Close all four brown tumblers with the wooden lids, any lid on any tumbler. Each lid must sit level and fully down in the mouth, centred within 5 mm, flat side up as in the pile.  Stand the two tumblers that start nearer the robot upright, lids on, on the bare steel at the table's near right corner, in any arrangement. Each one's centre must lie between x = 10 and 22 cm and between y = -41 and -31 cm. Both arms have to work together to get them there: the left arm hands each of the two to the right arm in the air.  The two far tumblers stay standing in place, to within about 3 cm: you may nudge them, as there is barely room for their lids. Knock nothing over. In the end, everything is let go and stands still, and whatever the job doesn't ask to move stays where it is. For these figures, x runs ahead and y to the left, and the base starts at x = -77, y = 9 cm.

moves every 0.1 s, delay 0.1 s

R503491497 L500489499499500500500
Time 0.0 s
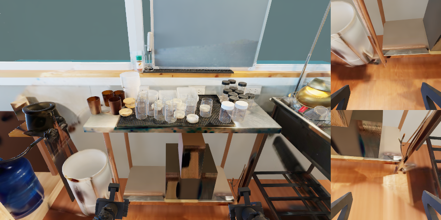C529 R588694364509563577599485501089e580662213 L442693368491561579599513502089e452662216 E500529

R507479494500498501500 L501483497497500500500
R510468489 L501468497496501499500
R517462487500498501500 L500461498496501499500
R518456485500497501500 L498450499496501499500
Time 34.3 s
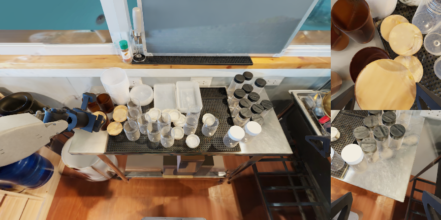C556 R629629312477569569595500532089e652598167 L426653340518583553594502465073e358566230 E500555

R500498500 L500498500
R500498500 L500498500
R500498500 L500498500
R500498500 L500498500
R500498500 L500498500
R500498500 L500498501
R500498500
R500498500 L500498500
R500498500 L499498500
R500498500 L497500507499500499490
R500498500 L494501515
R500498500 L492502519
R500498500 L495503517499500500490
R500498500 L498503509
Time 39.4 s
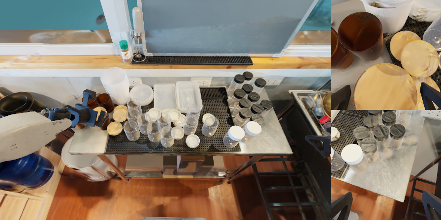C556 R629629312476569569595500532089e652598167 L424658351522575563594500466087e360570234 E500555

R500498500 L498512494511500496500
R500498500 L498510495511500496500
R500498500 L496509497511500496500
R500498500 L497510496511500496500
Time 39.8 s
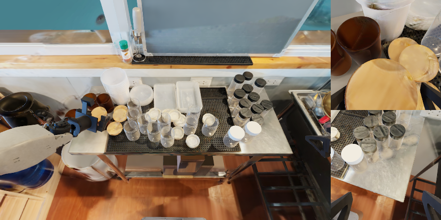C556 R629629312476569569595500532089e652598167 L425661351528559576594500465087e360572232 E500555

R500498500 L498510496511500496500
R500498500 L500511496511500496500
R500498500 L502510497511500495500
R500498500 L502508497507500497500
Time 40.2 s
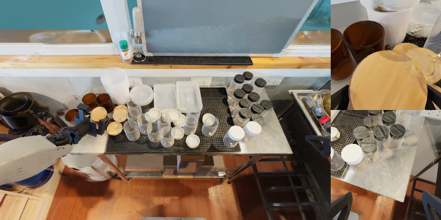C556 R629629312476569569595500532089e652598167 L423663351530545584594500466087e360574231 E500555

R500498500 L501508497506501498500
R500498500 L501506498508501497500
R500498500 L501506498508500497500
R500498500 L502508496505500498500e504511498
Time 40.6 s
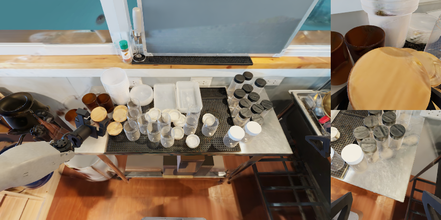C556 R629629312477569569595500532089e652598167 L423665351532534588594500466087e361577232 E500555

R500498500 L502506496e502507497
R500498500 L500505495
R500498500 L500504495
R500498500
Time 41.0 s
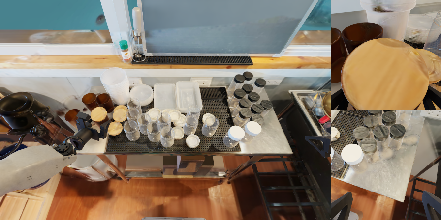C556 R629629312476569569595500532089e652598167 L424667350533531589594499466087e362580231 E500555

R500498500
R500498500
R500498500
R500498500
R500498500
R500498500
R500498500
R500498500
R500497500
R500498500 L500495500498500501495
R500498500 L500492500496499502495
R500498500 L497487501493498503500
R500498500 L497481503492498503500
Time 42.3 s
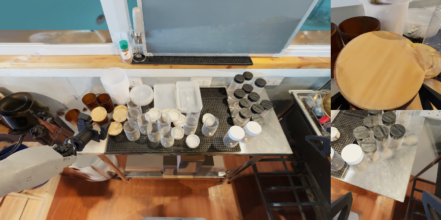C556 R629629312476569569595500532089e652598167 L425668348532538587594499466082e361578231 E500555

R500498500 L495475505491498504500
R500498500 L495474505490497505500
R500498500 L496476503491498504500
R500498500 L498478503492498503500
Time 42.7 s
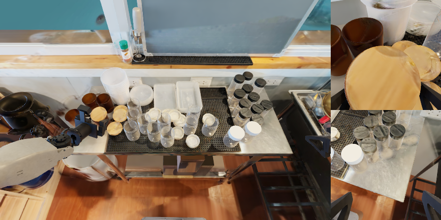C556 R629629312477569569595500532089e652598167 L424662349527550582595500469082e360574230 E500555

R500498500 L497483502494498503500
R500498500 L498485502495499503500
R500498500 L498490502
R500498500 L497492502
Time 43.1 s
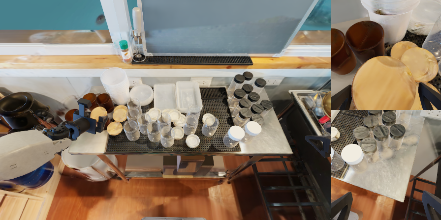C556 R629629312476569569595500532089e652598167 L424658349524559577595501469082e359571229 E500555

R500498500 L497495502
R500498500 L498496501
R500498500 L498496501
R500498500 L498495501
R500498500 L498495501
R500498500 L499496501
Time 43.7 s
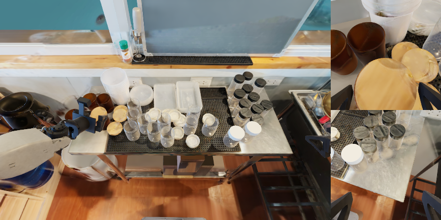C556 R629629312476569569595500532089e652598167 L423657350524558578595501470082e359570229 E500555

R500498500 L500498500
R500498500
R500498500 L500498500
R500498500 L501498500
R500498500 L501498500
R500498500 L500498500
R500498500 L500498500
R500498500
R500498500 L500498500
R500498500
R500498500 L500498500500500500460
R500498500 L500498500500500500460
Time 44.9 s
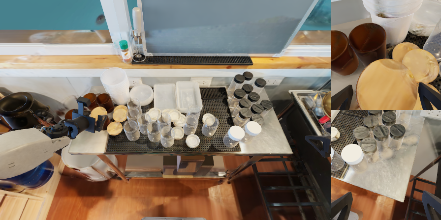C556 R629629312476569569595500532089e652598167 L423657350524558578595501470077e359570229 E500555

R500498500 L500498500500500500460
R500498500 L500498500500500500460
R500498500 L500498500500500500460
R500498500 L500498500
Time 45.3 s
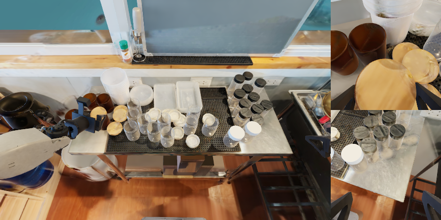C556 R629629312476569569595500532089e652598167 L423657350524558578595501470072e359570229 E500555

R500498500
R500498500 L500498500
R500498500
R500498500 L500498500
R500498500
R500498500
R500498500 L500498500
R500498500 L500498500
R500498500
R500498500
R500498500 L500498500
R500498500
R500498500 L500493500
R500498500 L500488500
R500498500 L500481498
R500498500 L498476497499500500490
R500498500 L499474490496501501490
R500498500 L500474485494502502490
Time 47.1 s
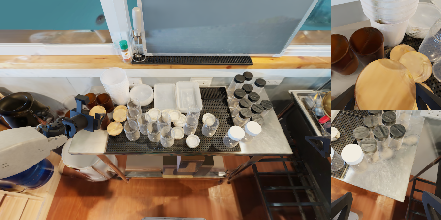C556 R629629312476569569595500532089e652598167 L424652348524560576595501470072e358567227 E500555

R500498500 L501479483493502502490
R500498500 L500485484493502502490
R500498500 L500491488496502501490
R500498500 L500498493497501500490
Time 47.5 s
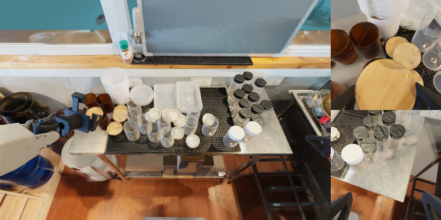C556 R629629312476569569595500532089e652598167 L424646341524568569594501467072e356562223 E500555

R500498500 L499504495497501501490
R500498500 L500504497497501501490
R500498500 L500504499
R500498500 L501505502
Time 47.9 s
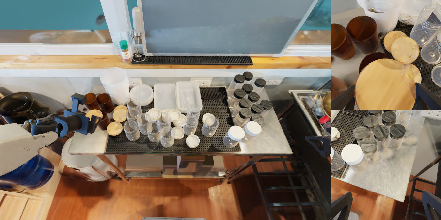C556 R629629312476569569595500532089e652598167 L424647339524571567594500466072e356562222 E500555

R500498500 L502506503
R500498500 L501507502
R500498500 L501506502
R500498500 L501504501
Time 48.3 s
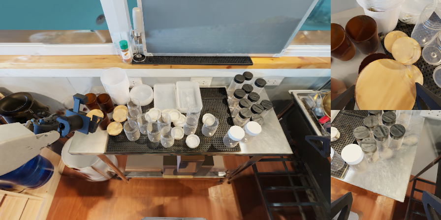C556 R629629312476569569595500532089e652598167 L424649341524571567594501466072e356563223 E500555

R500498500
R500498500
R500498500
R500498500
R500498500
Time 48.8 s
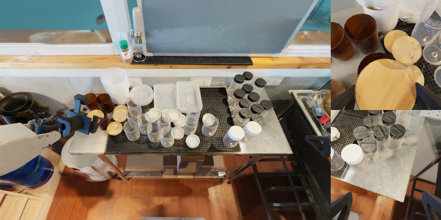C556 R629629312476569569595500532089e652598167 L424650341524571567594500466072e357564224 E500555

R500498500 L500498500
R500498500 L500498500
R500498500 L500498500
R500498500 L500498500
R500498500 L500498500
R500498500 L500498500
R500498500 L500498500
R500498500 L499501508
R500498500 L498505516
R500498500 L498508519
R500498500 L500507517
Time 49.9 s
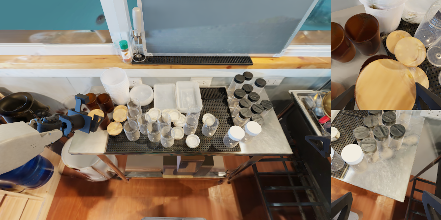C556 R629629312476569569595500532089e652598167 L423652344524571566594500466072e357565226 E500555

R500498500 L500503511
R500498500 L500504506
R500498500 L500505503
R500498500 L500504502
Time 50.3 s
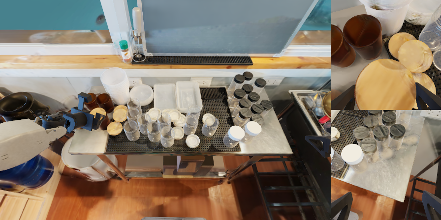C556 R629629312476569569595500532089e652598167 L423655348524571566594500466072e358568229 E500555

R500498500 L501503501
R500498500 L500505500
R500498500 L500504500
R500498500 L500504500
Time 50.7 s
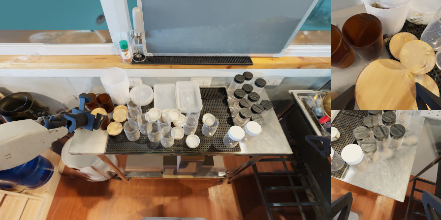C556 R629629312476569569595500532089e652598167 L423657348524571567594500466072e359569230 E500555

R500498500 L501504500
R500498500 L500504500
R500498500 L500502500
R500498500
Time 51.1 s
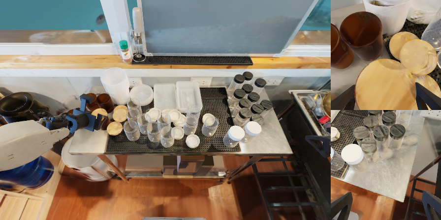C556 R629629312476569569595500532089e652598167 L424658349524570567594500466072e359570231 E500555

R500498500
R500498500
R500498500
R500498500
R500498500
R500498500
R500498500
R500498500
R500498500
R500498500
R500498500
R500498500 L500499499499500500517
R500498500 L500499499499500500517
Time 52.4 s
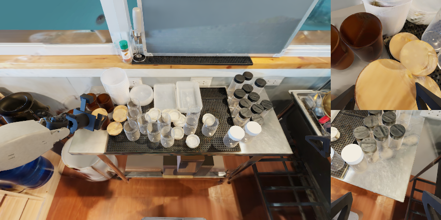C556 R629629312476569569595500532089e652598167 L424659349525570567594500466072e359570231 E500555

R500498500 L500499499499500500516
R500498500 L502493503
R500498500 L502491504
R500498500 L501492504
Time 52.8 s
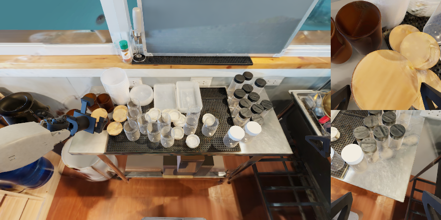C556 R629629312476569569595500532089e652598167 L423661347524572565594500466088e359570231 E500555

R500498500 L500495502
R500498500 L500498502505500498500
R500498500 L500500503508500497500
R500498500 L500505501510500497500
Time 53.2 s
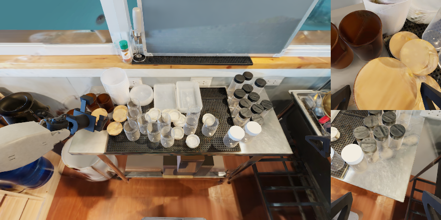C556 R629629312476569569595500532089e652598167 L424659350526567569594500466088e359571231 E500555

R500498500 L498511498511500496500
R500498500 L500513498511500496500
R500498500 L501512498511500496500
R500498500 L502509500511501496500
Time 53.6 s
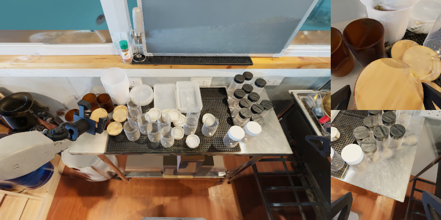C556 R629629312476569569595500532089e652598167 L423662351529551581594500466088e360573230 E500555

R500498500 L502510499510501496500
R500498500 L501508498507500497500
R500498500 L501508498507500497500
R500498500 L501506500508500497500
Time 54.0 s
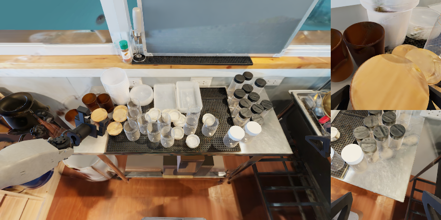C556 R629629312476569569595500532089e652598167 L424664351532539587594500466088e361577231 E500555

R500498500 L501506500505500498500
R500498500 L502506498504501499500
R500498500 L501504499505501498500
R500498500 L500503499504500499500
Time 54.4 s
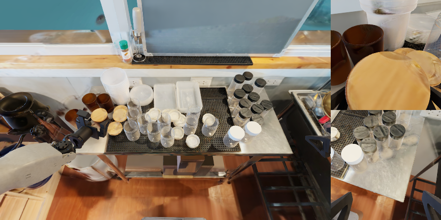C556 R629629312476569569595500532089e652598167 L424666352533532589594500466088e362579231 E500555

R500498500 L501504498
R500498500 L501501498
R500498500
R500498500 L501498499
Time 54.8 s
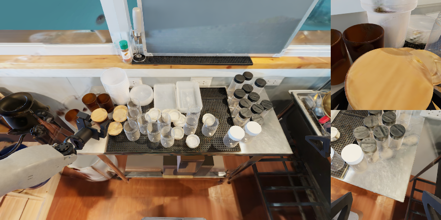C556 R629629312476569569595500532089e652598167 L423667351533530590594500466088e362581232 E500555

R500498500
R500498500
R500498500
R500498500
R500498500
R500498500
R500498500
R500498500
R500498500 L499498500499500500460
R500498500 L500498500499500500460
R500498500 L500498501500500500460
R500498500 L500497501500500500460
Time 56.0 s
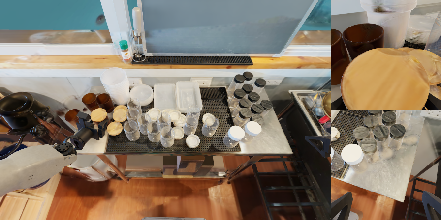C556 R629629312476569569595500532089e652598167 L424667351533530590594500466067e362581232 E500555

R500498500 L500498500500500500460
R500498500 L500498500500500500460
R492498502501498500500 L499492501
R484498504502495500500 L499486502
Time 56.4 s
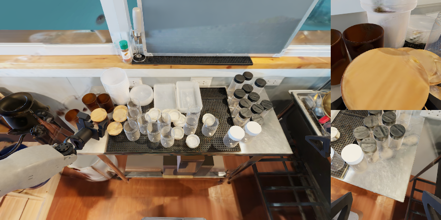C556 R629629312476568569595500533089e652598167 L424667351533530590594500466067e362580232 E500555

R477498506502493501500 L499481502
R474496507503492501500e500506510 L498476503501501500490
R473495508503492501500e498509511 L498470507501504500490
R473493509504493501500 L498466509501506500490
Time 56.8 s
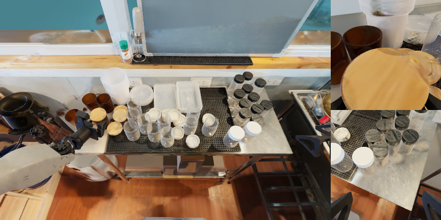C556 R620630314469567568591500541089e653599170 L424664350534532588593500464067e361578230 E500555

R475494508504493501500 L499460511502508500490
R474496507503492502500 L502456511502510500490
R484496505502494501500 L501468508502506500490
R484495506503495500500e501502509 L507472506502506500490
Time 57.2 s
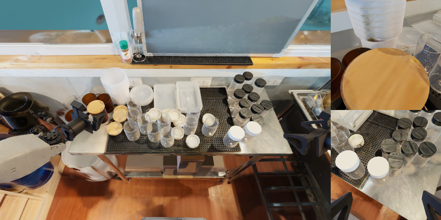C556 R610630317461563567587501550089e654601174 L425652353545532584588500453067e359572228 E500555

R479497506503494501500e501504511 L517475501500509500490
R472496507503492502500 L526475499500512500490
R474495508503491502500 L525474500502510500490
R475494509504491502500 L525477500502509500490
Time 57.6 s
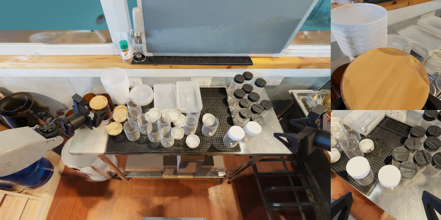C556 R601630318454560565582501557089e655602178 L432645353554532577582499443067e359570228 E500555

R475494509504492501500 L528481497501510499490
R475496508503492501500 L529483497501510499490
R475495508503491502500 L529483498501509500490
R476494510503491502500 L532483497502509500490
